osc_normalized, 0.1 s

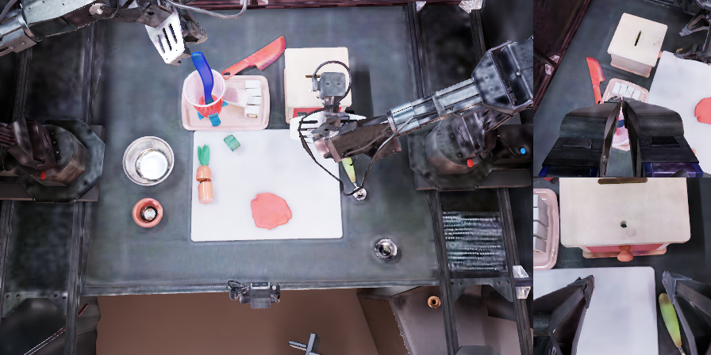R 48 -147 144, 58 -2 -81, -1 -100 2, 63. L 135 93 347, 21 -59 -78, -94 -33 0, 0. Camera -307 -7 1070, 24 -1 -97, -3 -100 1

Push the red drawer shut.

done
